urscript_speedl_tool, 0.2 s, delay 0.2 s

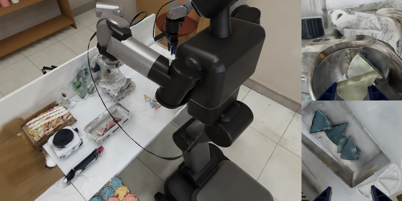R 135 845 1113, 0 100 0, -29 0 96, 42. L -216 718 936, -13 97 21, 73 24 -64, 31. Camera 1011, 0 77 63, 100 0 0

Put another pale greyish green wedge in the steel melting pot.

speedl(in_tool([0.000, 0.000, 0.000, 0.00, 0.00, 0.00]), a=5) # right
rq_move(151) # right
speedl(in_tool([-0.002, -0.001, 0.000, -0.02, -0.01, 0.00]), a=5) # left
rq_move(152) # left
